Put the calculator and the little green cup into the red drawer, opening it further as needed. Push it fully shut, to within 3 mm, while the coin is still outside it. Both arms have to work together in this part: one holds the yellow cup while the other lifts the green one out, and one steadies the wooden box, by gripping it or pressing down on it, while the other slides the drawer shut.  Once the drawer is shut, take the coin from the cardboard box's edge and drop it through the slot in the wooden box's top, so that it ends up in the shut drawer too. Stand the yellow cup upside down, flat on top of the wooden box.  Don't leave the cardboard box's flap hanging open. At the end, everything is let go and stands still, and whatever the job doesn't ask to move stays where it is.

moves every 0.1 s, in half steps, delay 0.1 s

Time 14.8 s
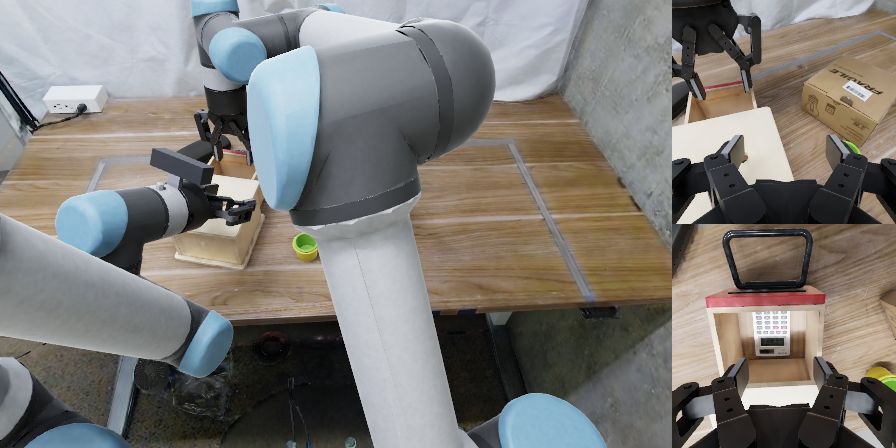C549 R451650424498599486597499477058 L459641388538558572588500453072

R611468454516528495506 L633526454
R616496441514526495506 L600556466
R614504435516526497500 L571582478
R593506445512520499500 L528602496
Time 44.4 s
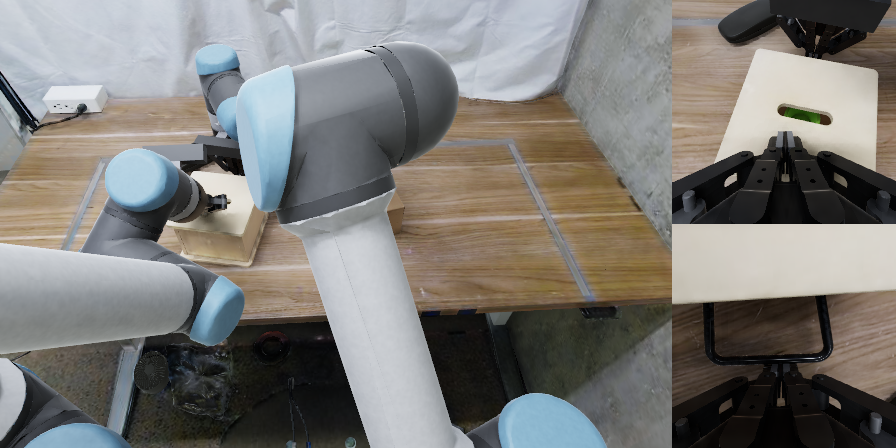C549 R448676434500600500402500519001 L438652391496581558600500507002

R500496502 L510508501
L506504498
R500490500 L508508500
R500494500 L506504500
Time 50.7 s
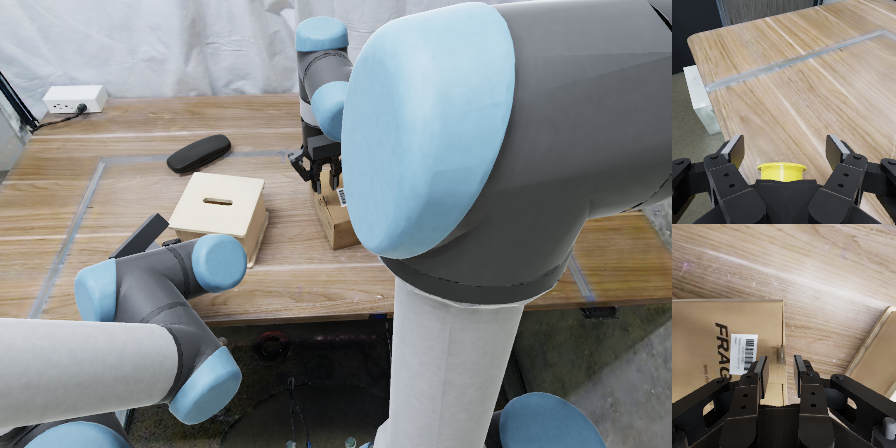C549 R495650404501600499406500466024 L411664362430563535544499590072

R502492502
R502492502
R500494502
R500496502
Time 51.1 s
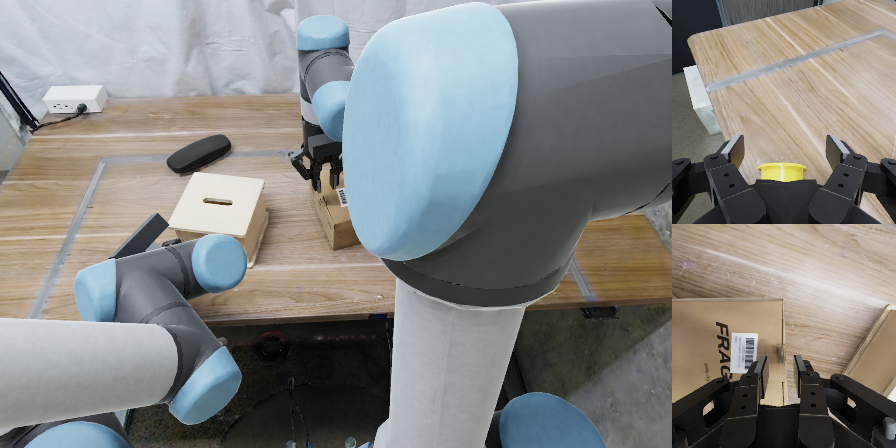C549 R496649404500600500406500466024 L411664362430563535544500590072

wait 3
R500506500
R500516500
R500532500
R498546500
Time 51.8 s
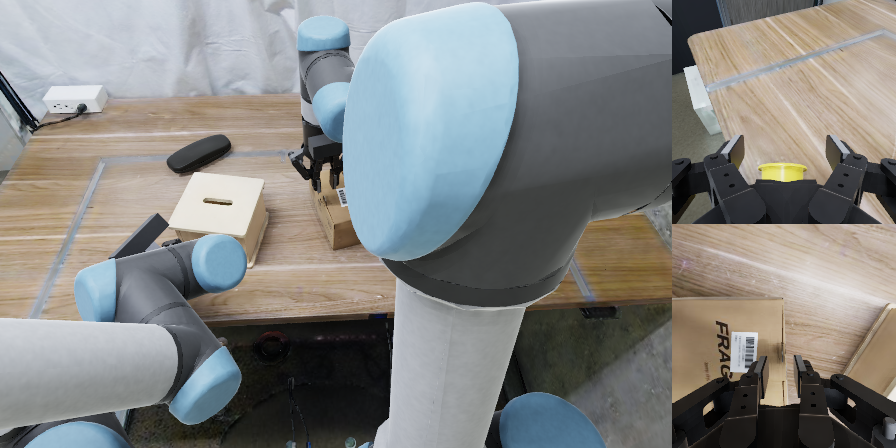C549 R496650405500600501406500466024 L410664362430563535544500590072

R498548500
R500540498
R500526496
R500518496
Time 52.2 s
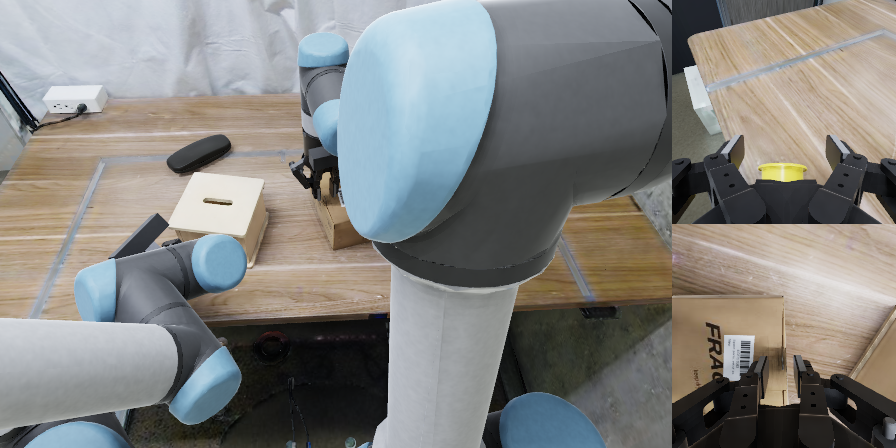C549 R495656405500600501406500466024 L410664362430563535544500590072

R498514496
R498512496
R498510496
R500510496
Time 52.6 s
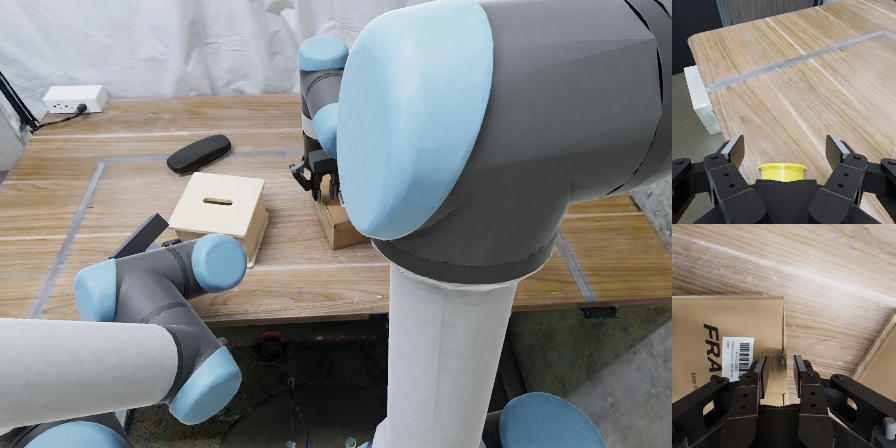C549 R496657405500600501406500466024 L410664362430563535544500590072

R500510496
R498508498
R498504500
hold
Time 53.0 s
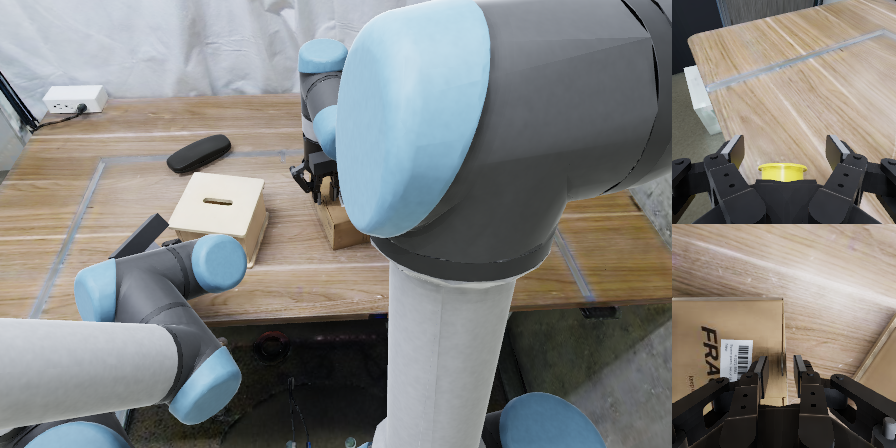C549 R495658405500600500406500466024 L410664362430563535544500590072

R500500500500502500476
R500500500500502500476
R500500500500502500477
R500500500500500500491
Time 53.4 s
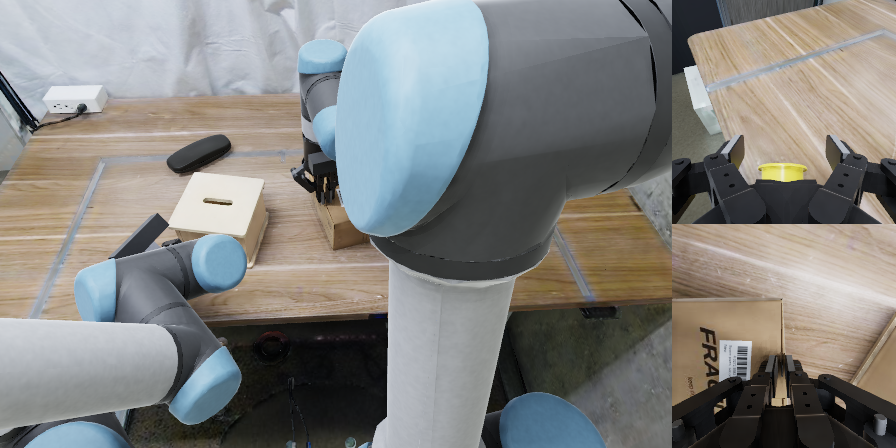C549 R495658405500600500406500467006 L410664362430563535544500590072

hold
hold
R500496500 L506482496
R500494500 L512466495
R500484500 L529436486
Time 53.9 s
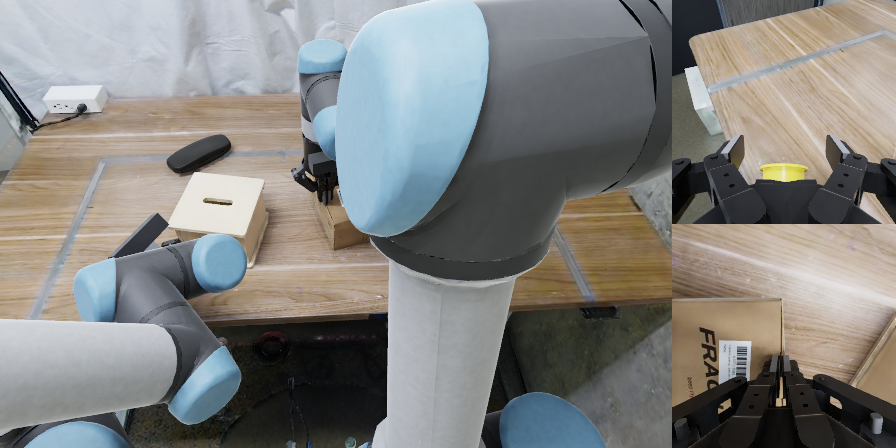C549 R495658405500600500406500467003 L411662361430562534544500590072

R500474500 L541420480500502500500
R496448502500498500497 L554472475
R492432502500496500497 L554540475
R456420497502474500497 L541576480502502498500
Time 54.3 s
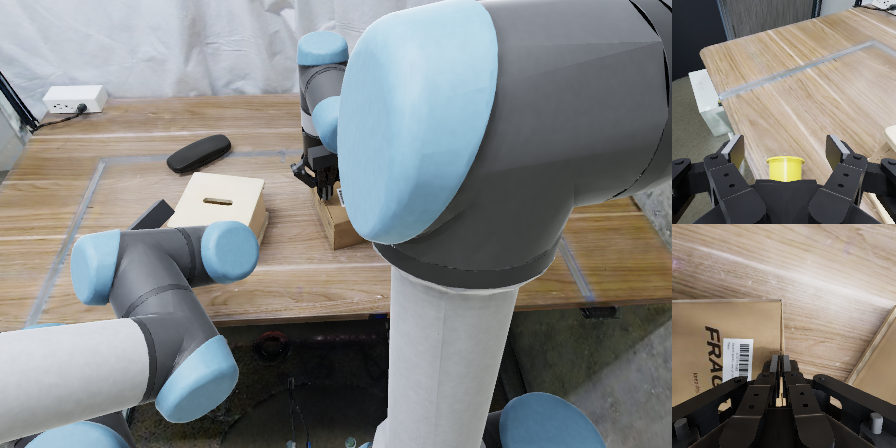C549 R495653404500600499406500466003 L417654358430562535545501589072

R424424494502454500497 L529558488
R388432489502432500497 L512528497
R378442489502426500497 L506512498
R367468486500420500497
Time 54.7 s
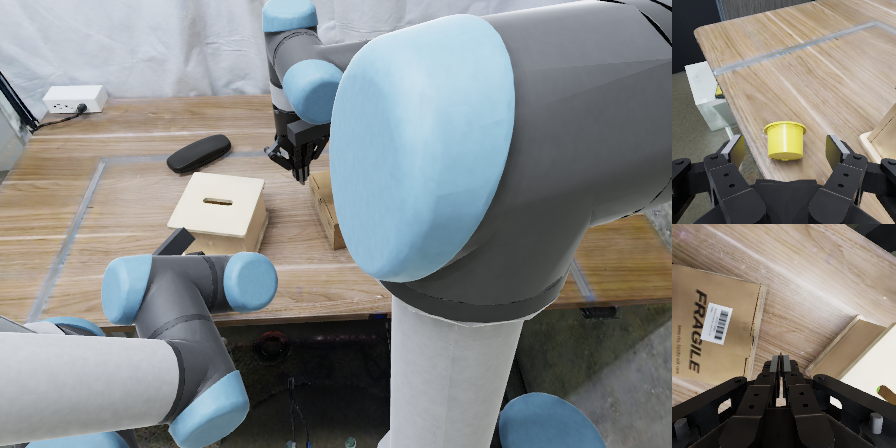C549 R481641403500600500419500441003 L421664355430562536545500589072

R363488486500418500497
R363518484500418500497
R365532484500420500497
R393536488500436500497
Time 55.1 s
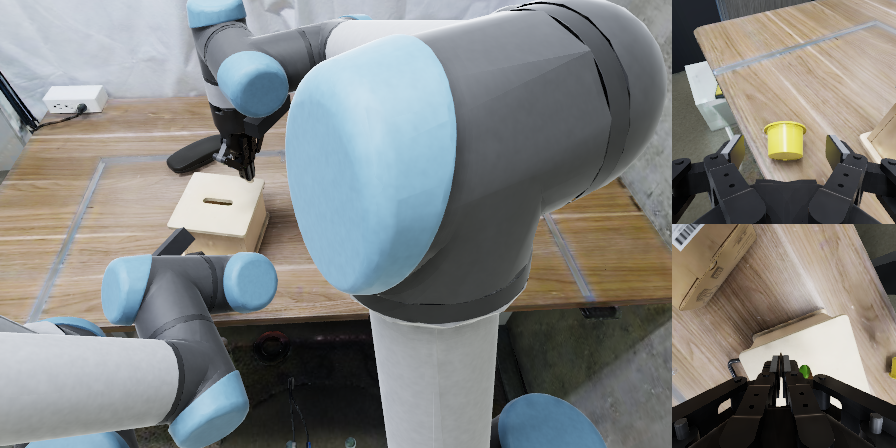C549 R457640401500600500458500409003 L421664355430562536545500589072

R416526493500450500497
R460514496500476500497
R480504499500488500497
hold
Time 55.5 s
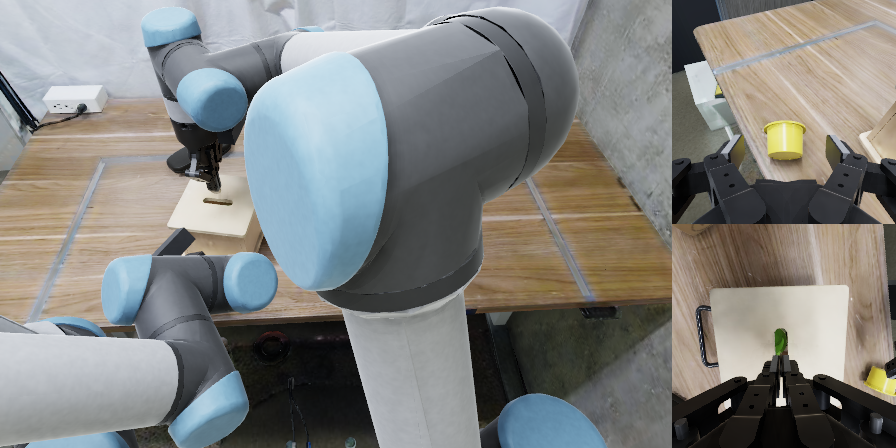C549 R444645399500600500485500401003 L422664355430562536545500589072

hold
hold
hold
R498514500 L496512504
R498528500 L492524506
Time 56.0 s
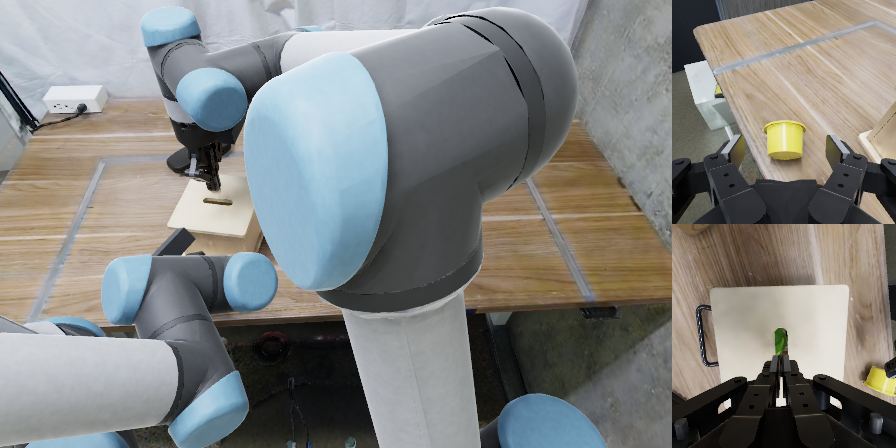C549 R444645399500600500485500401003 L422664355430562536545499589072

R498540498 L479544511
R500540498 L473556512
R500532498 L471554512
R500522498 L477544509
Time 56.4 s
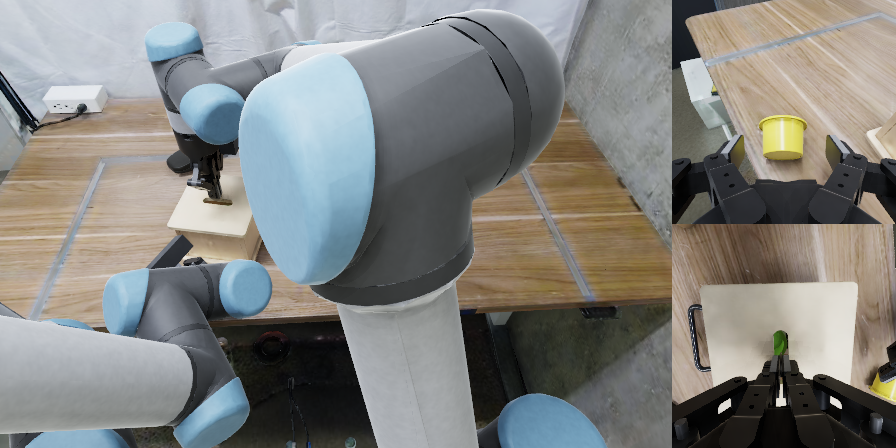C549 R443650399500600500485500401003 L419671357431563536546499589072

R500512498 L486524505
R500508498 L488516501
R500504498500502500514 L494506500
R502504498500502500513 L494504500
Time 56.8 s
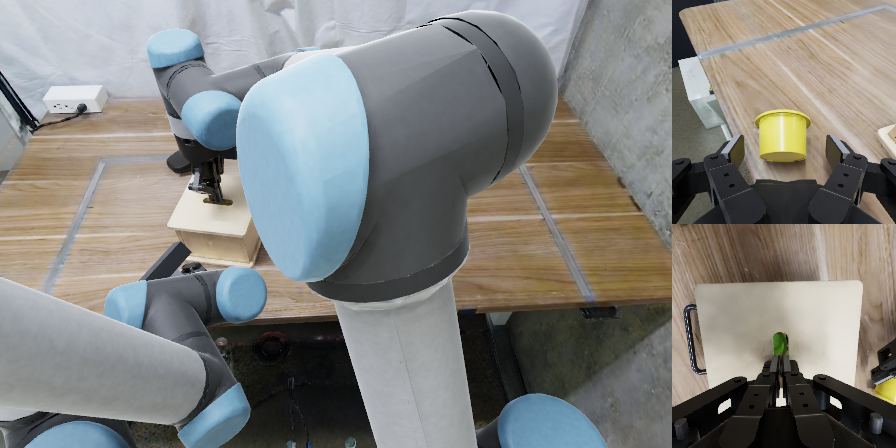C549 R443652399500600500485500401003 L417676358431563536546499589072

R502504498500500500513 L496502500498500502476
L496502500498500502476
L498500500500500500460
L500498500500500500460
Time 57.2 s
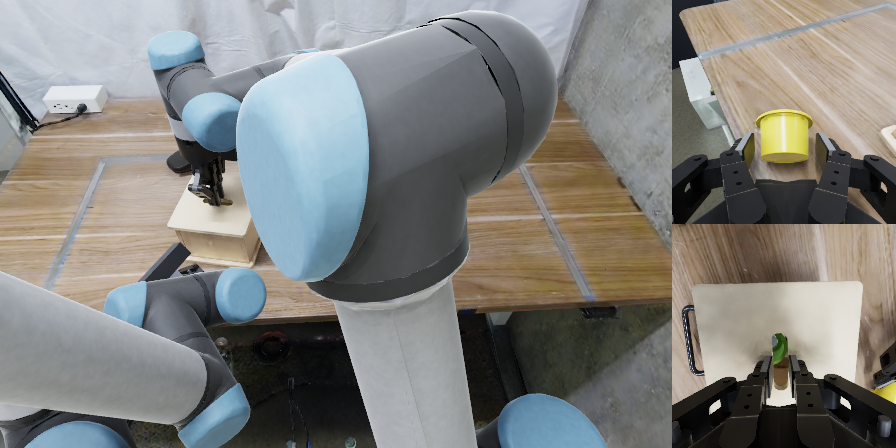C549 R443653399500600500485500401016 L416676358431562536546500589051

L500498500500500500460
L500500500498500502460
L500500500500500500460
L500500500500500500460
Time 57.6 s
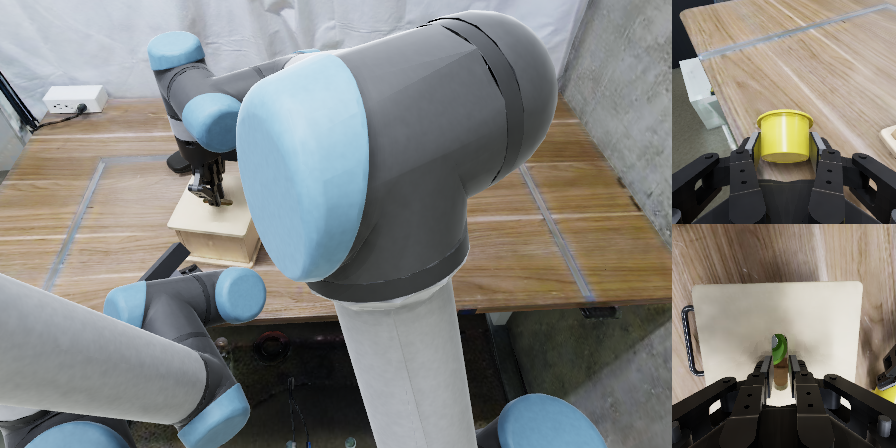C549 R443653399500600500485500401016 L416676358431562536546500589042

hold
hold
hold
R500484500 L500488500
R500468500 L498478500
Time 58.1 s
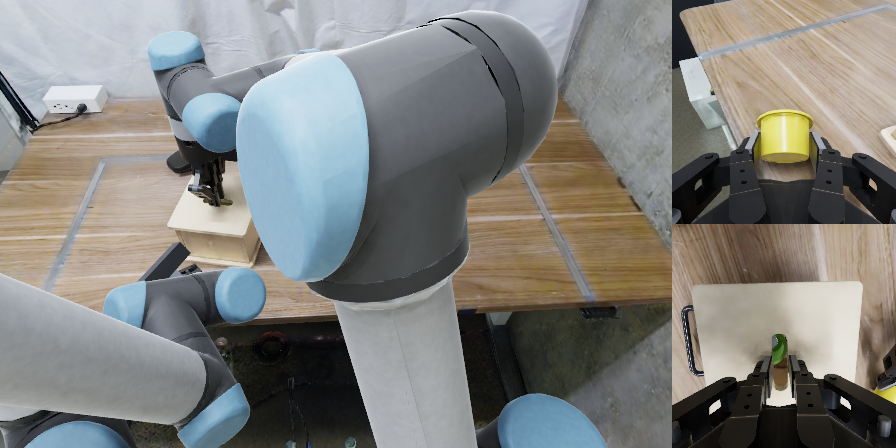C549 R443653399500600500485500401016 L416676358431562536546500589042

R509446511 L500444502498500498490
R521436519 L502422504496500494490
R555450547 L513408517486500469490
R584472567 L521416525477500449490
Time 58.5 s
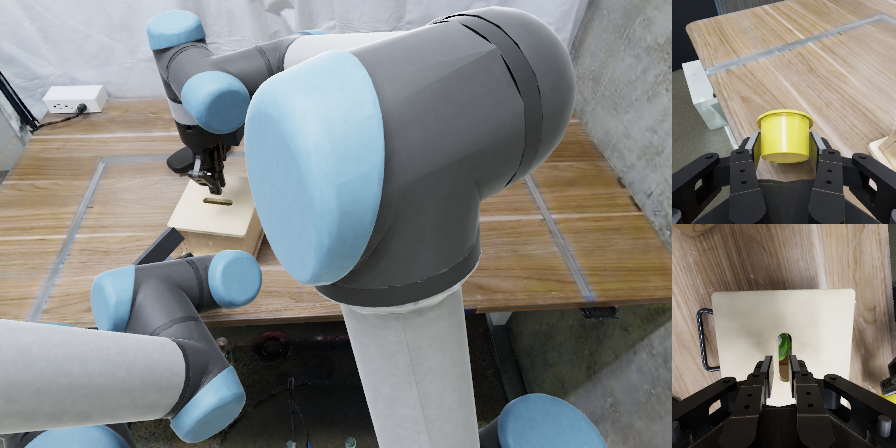C549 R446645401500600500485500401016 L416666359432565534546500589042

R607490586 L528420536466500430490
R609492587 L532420536464500426490
R590494571 L534420538463500422490
R571496558 L534420538465500422490
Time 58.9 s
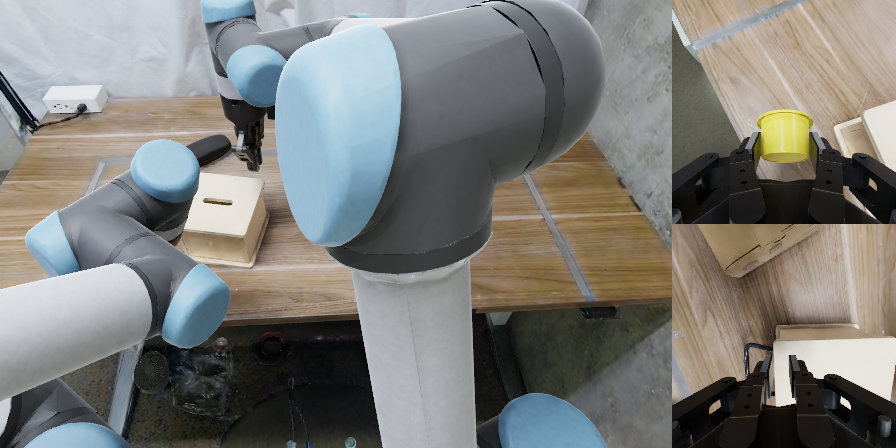C549 R464643415500600500485500401016 L422652364465592518545500589042

R536498530 L539442548462500424490
R517498515 L547464559462498424490
L550488563460498424490
L548494561460498424490
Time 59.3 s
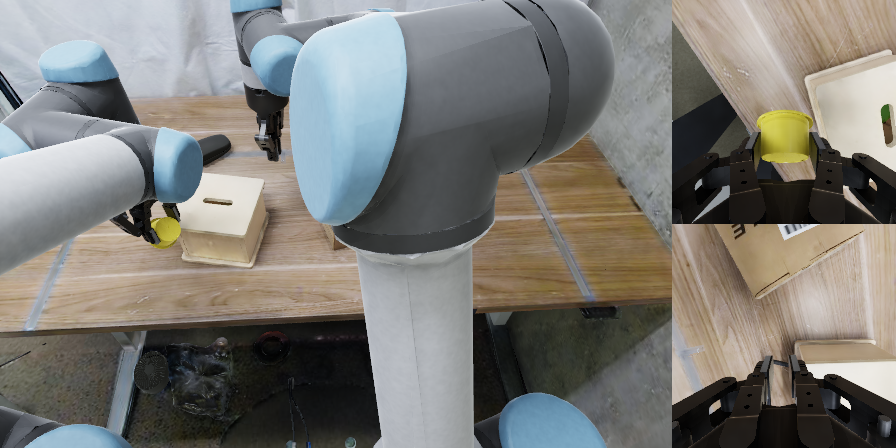C549 R470643420500600500485500401016 L429642373513599495545499590042

L550498565460500424490
L554496571460500424490
L546498563468500438490
L535498550475500452490
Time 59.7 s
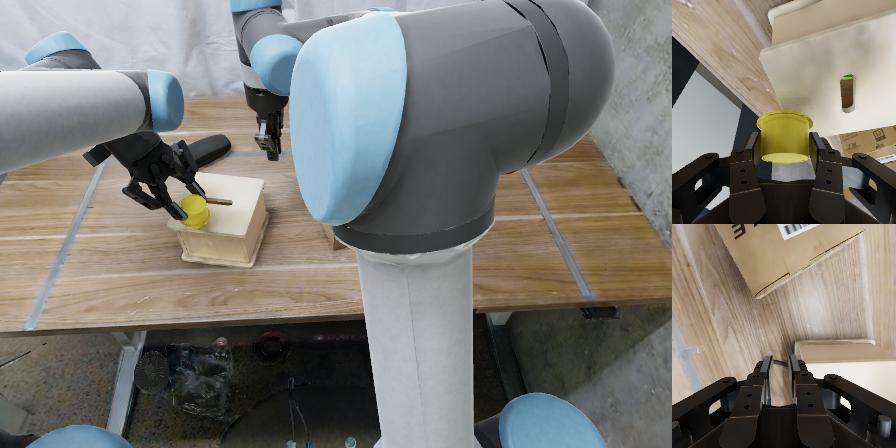C549 R470643420500600500485500401016 L439641385556578472544500590042

L517500523489500477490
L505500510497500490490
hold
hold
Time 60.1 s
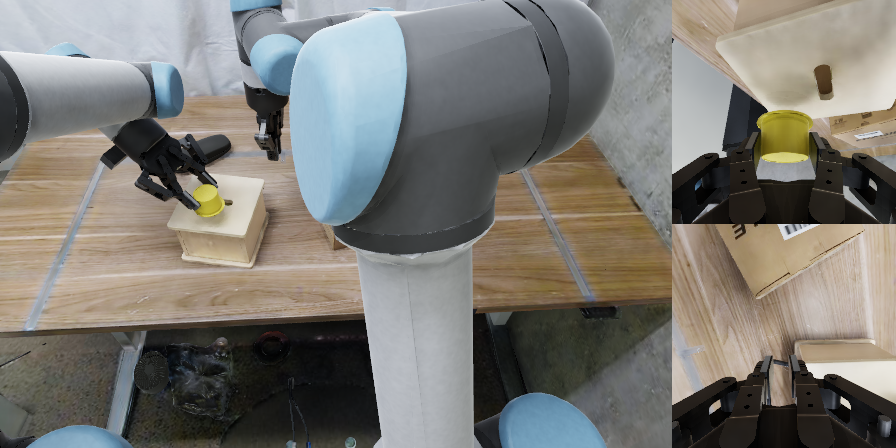C549 R470642420500600500485500401016 L442641389567566467544500590042

hold
L498518504498498500490
L496536508496498498490
L496544506
L498536502
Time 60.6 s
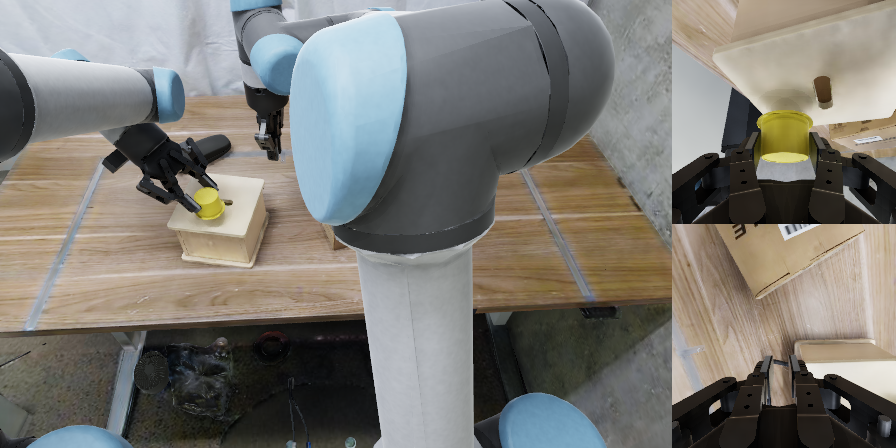C549 R470642420500600500485500401016 L442645390568566467544501590042

L500522500
L500516500
L500508500
L500506498
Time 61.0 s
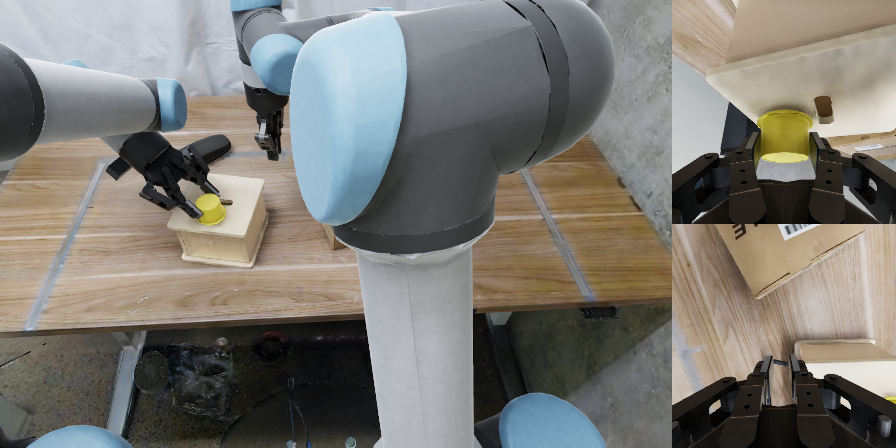C549 R470642420500600500485500401016 L442648390568565467544501590042

hold
L500504500
L500504500500500500522
L500504500500500500522
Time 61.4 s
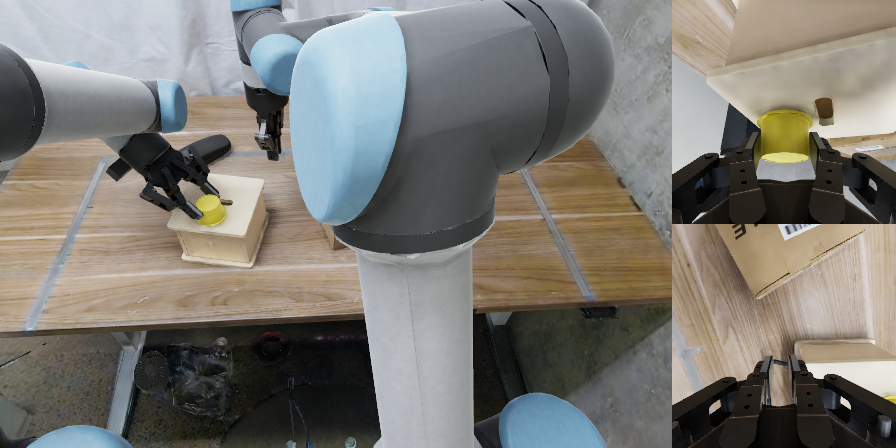C549 R470643420500600500485500401016 L442649390568565466544501590042

L500502500500500500522
L500500500500500500515
hold
hold
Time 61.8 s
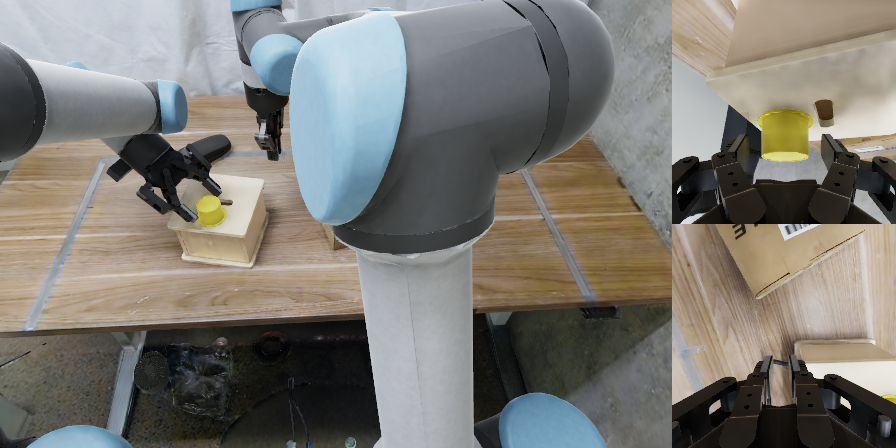C549 R470643420500600500485500401016 L442649390568565466544501590064

hold
L496490502
L492480504
L484456507
L479440511
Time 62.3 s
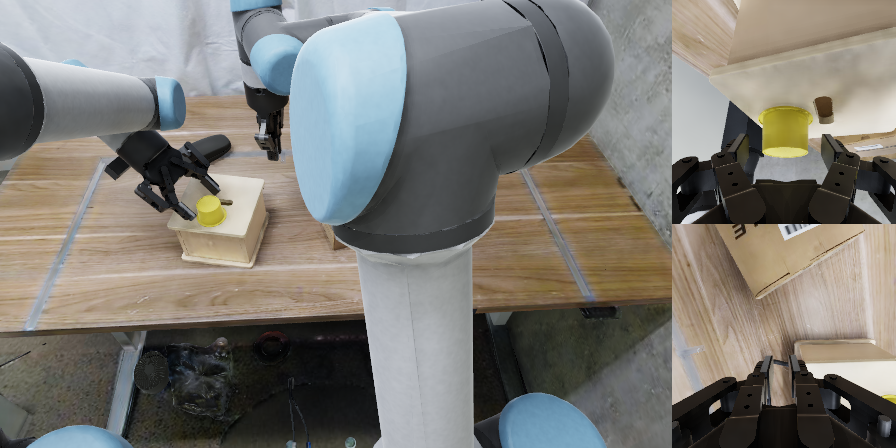C549 R470643420500600500485500401016 L441647390568565466543501590064

L471416516
L467408518
L461394520
L459390520
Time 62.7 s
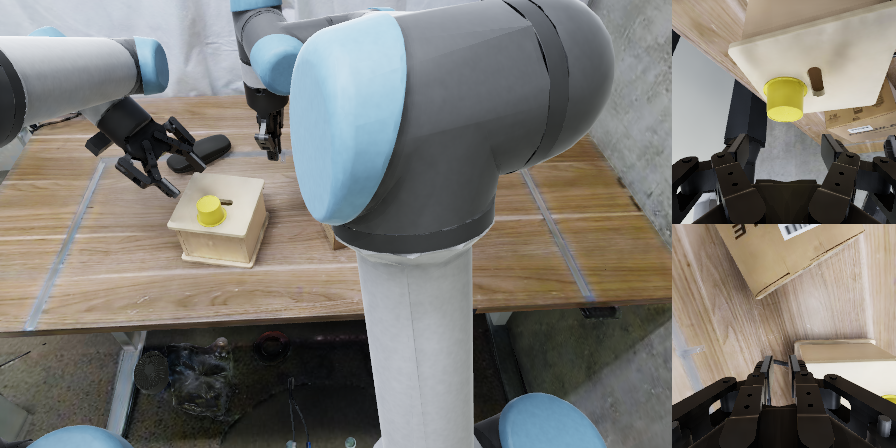C549 R470643420500600500485500401016 L436634393568565466543501590064

L465408518
L473430512
L486464505
L494482502
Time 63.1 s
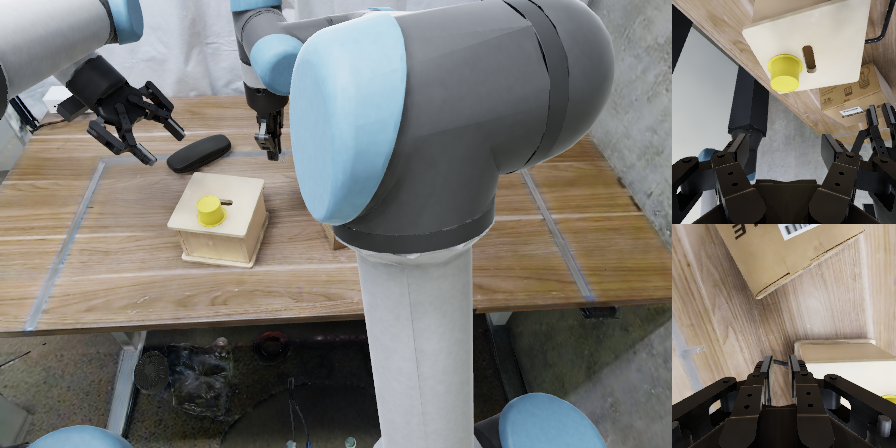C549 R470643420500600500485500401016 L430619396568565466543501590064

L498494500
L500494500
L500494500
hold
hold
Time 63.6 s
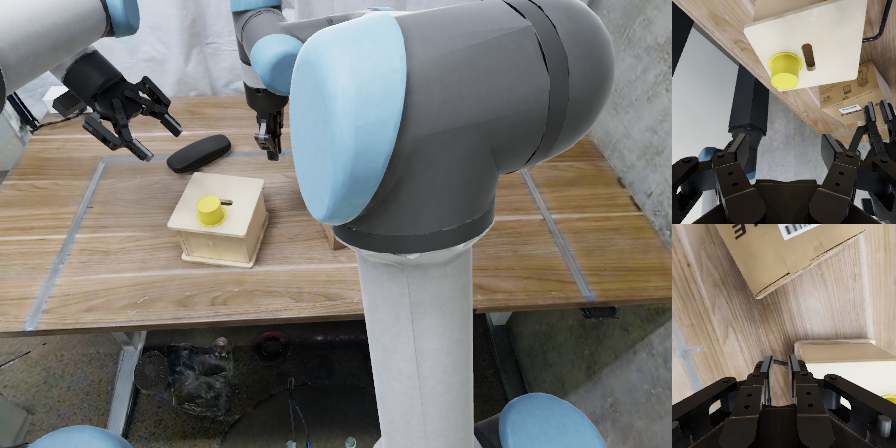C549 R470643420500600500485500401016 L430618396568565466543501590064

hold
hold
hold
hold
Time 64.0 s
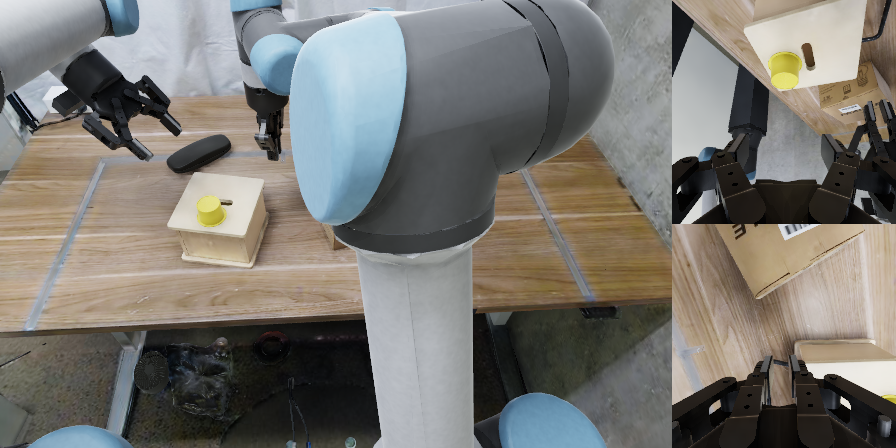C549 R470643420500600500485500401016 L430618396568565467543501590064

hold
hold
hold
hold
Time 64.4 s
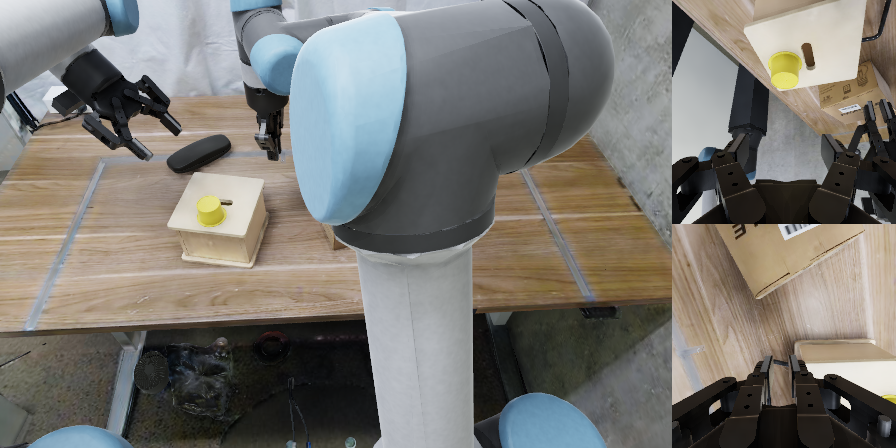C549 R470643420500600500485500401016 L430618396568565467543501590064

hold
hold
hold
hold
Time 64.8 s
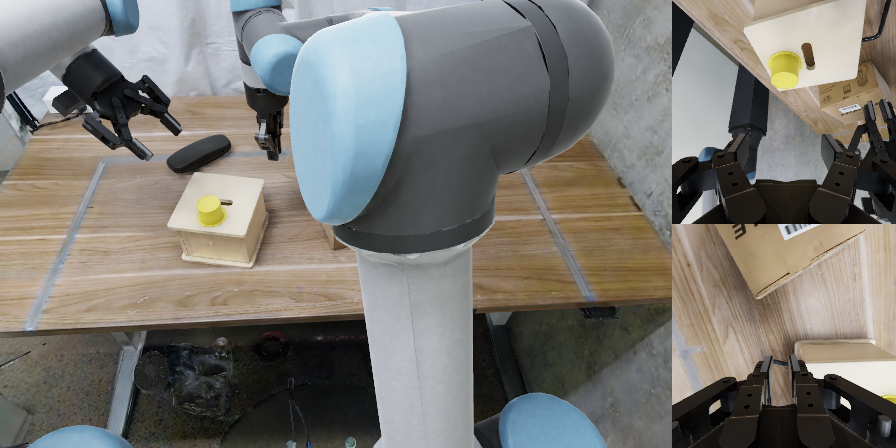C549 R470643420500600500485500401016 L430618396568565467543501590064

done
